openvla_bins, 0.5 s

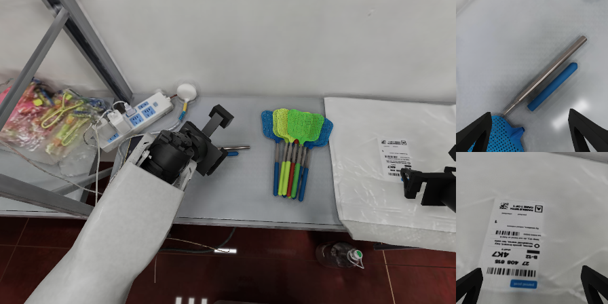R 476 48 522, 16 -40 90, 98 -3 -19, 89. L -52 -15 545, 21 -10 97, 75 65 -9, 70. Base. Head 0 58. Camera 572, -2 -44 -90

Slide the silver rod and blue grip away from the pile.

128 128 128 128 128 128 253 147 120 132 97 131 196 155 128 128 128 128 128
